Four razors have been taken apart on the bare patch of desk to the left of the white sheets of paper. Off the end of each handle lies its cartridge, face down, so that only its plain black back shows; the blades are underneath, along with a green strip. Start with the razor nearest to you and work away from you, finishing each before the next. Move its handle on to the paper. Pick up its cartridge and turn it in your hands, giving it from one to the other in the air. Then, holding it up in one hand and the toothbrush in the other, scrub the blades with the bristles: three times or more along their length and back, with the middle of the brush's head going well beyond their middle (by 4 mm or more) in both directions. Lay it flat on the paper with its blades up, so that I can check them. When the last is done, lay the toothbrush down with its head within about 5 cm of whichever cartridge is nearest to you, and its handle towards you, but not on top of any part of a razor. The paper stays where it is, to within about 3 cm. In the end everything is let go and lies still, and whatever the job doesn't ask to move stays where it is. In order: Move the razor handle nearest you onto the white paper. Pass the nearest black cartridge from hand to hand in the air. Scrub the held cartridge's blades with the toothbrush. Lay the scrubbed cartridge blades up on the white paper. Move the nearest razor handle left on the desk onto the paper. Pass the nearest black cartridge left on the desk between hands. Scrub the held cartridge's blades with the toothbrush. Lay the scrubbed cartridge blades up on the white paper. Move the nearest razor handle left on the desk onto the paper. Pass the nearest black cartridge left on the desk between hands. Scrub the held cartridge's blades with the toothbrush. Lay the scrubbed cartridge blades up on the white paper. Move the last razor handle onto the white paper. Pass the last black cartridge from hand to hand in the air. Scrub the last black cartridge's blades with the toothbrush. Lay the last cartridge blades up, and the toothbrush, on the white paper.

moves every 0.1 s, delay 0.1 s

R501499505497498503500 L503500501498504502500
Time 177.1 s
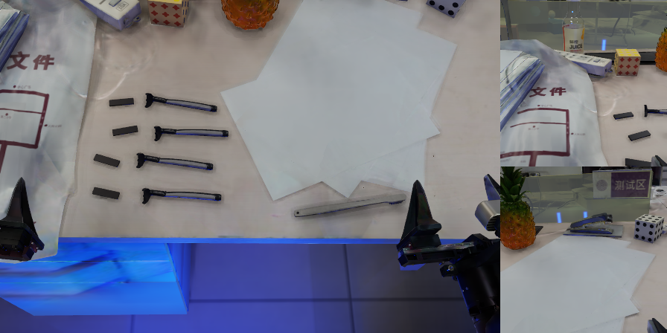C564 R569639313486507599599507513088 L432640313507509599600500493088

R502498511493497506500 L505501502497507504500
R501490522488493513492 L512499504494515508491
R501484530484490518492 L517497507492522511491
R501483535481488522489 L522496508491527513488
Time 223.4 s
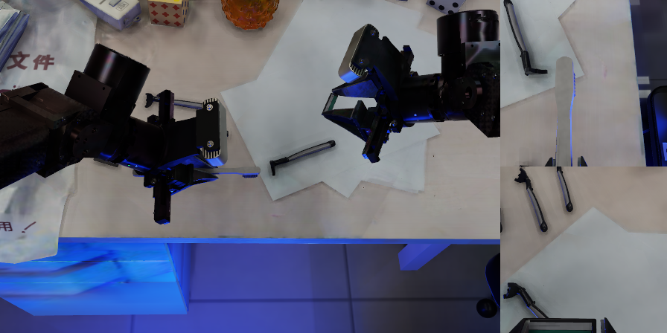C564 R539649346430563534544501590037 L498659322571569509506508400010

R541528525499540498490 L502522494508495492491
R542527524499539498490 L506515503508497492491
R543527524500539499490 L508511509507499493491
R533529520500531499490 L508505512507500494491
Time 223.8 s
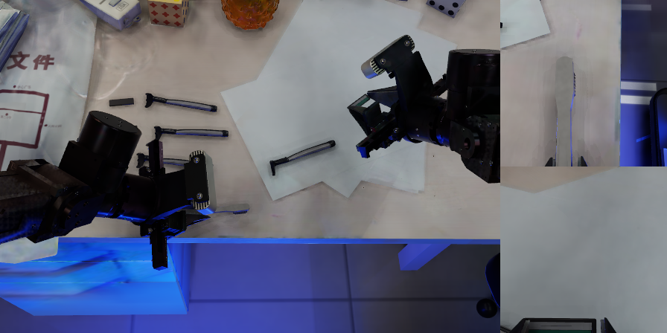C564 R552659354452563561579501561037 L496672315572568515512509401010

R524531515499523498490 L508501511506500494491
R515529511499513498490 L507498510505500495491
R508527507500507498490 L504500508503500497491
R505523503500504498490 L502499506503500498491
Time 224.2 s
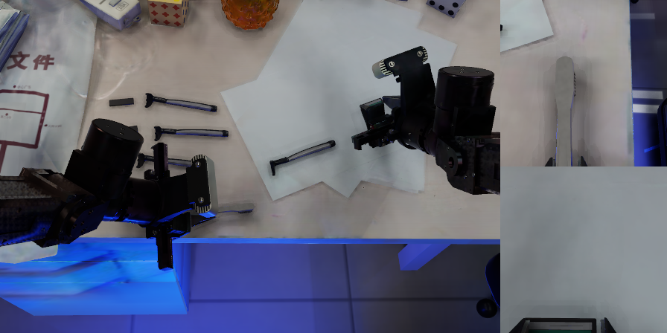C564 R558669359466563570591502542037 L498675317575564516512512401010

R505518501499504497490 L500499506
R505513501499503497490 L500499506
R506512500499503497490 L500499505
R506509499499503497490 L500499505
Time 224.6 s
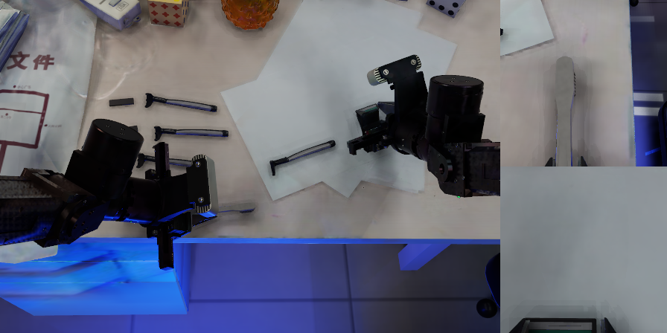C564 R558674360467563570591502542037 L498675317576563516511512401010

R506507499499503497490 L500499505
R506506499499503497514 L500499505502499500516
R506506498499503497512 L500499505502499500516
R506507498499504497510 L500500505501499500512
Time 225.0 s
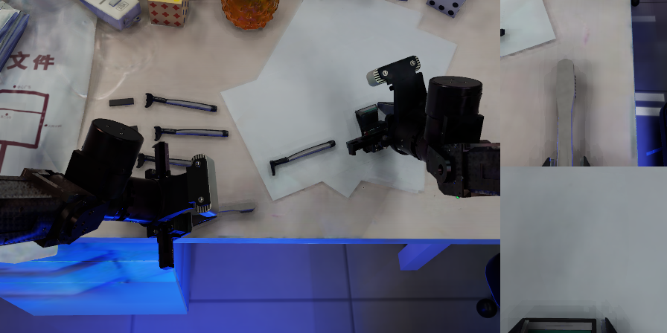C564 R558674360467563570591502542043 L498674318576563518512513402018

R506507498499504497500 L500500501
R504505499499502498500
R503503499
R502503499
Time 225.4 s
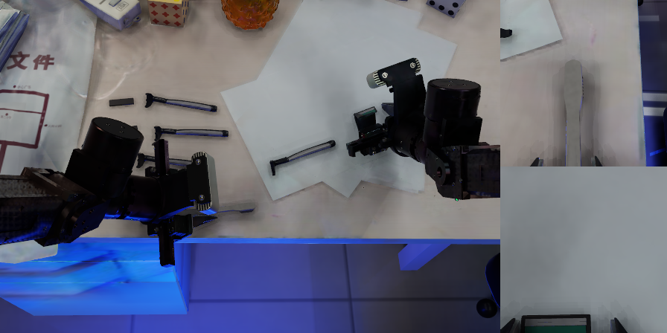C564 R559675360469564571592500540048 L498674318576563518512514402024

R502503499
R502502499
R501502499
R501502499
R501502499
R501502499
R501502499
R501502499
R501502499
R501502499
R501502499
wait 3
R501494498 L500493500
R502487498 L500486500
R503473496498501503500 L497474504501501501500
R502458498499500507500 L497463510502502500500
R505448500496501518500 L490466520501506503500
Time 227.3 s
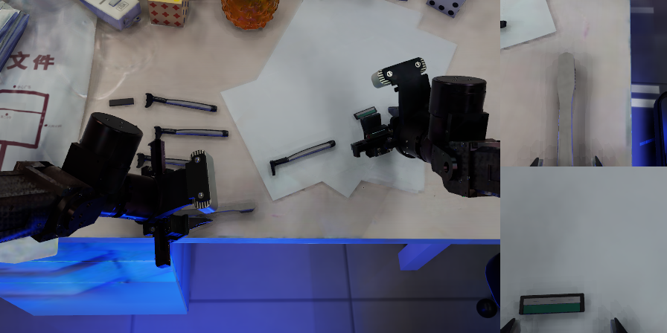C564 R561671357472568568593501537048 L496671317573567516512510401024

R507449498490502526500 L482477525499508506500
R508451496486503531500 L477485525497510509505
R507451494485503534500 L476488524496511509505
R507450493485503535500 L476487525496512509500
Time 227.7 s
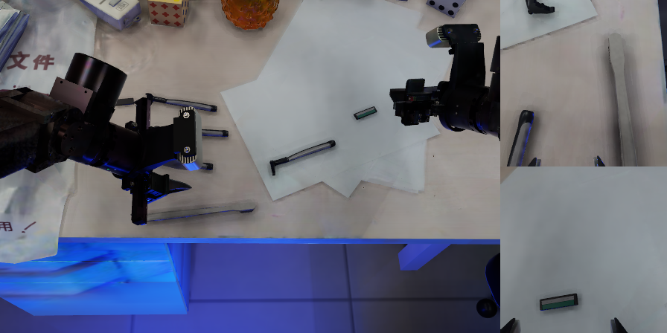C564 R568655357458568560591533527048 L488665327565576507505506400028

R507449494485503535500 L475488525497511509500
R507450494485503534505 L481489520499509507500
R507450493485503534505 L486491516499507505500
R504458494489502528500 L495492510501505501500
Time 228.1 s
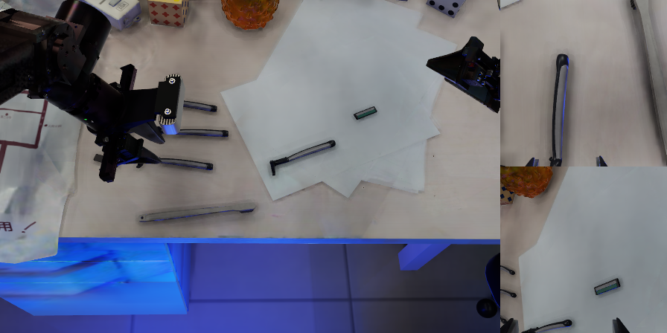C564 R574639356438559551572570507051 L478664335554584494494497400029

R500466495493500522500 L501492506503503498500
R497477498498499513500 L504491506504501497500
R495483500502498508500 L505491507504501497500
R495486501504498505500 L505491507504500497500
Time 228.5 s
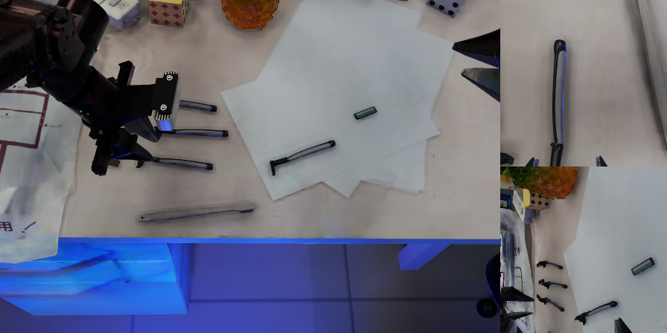C564 R577632354429552547556583493052 L476664335552585491491495401029

R495486502505498504500 L505492507504500497500
R495486502505498503500 L504493506504500497500
R496486502506498503500 L504493504503500497500
R497489502505498502500 L503495502
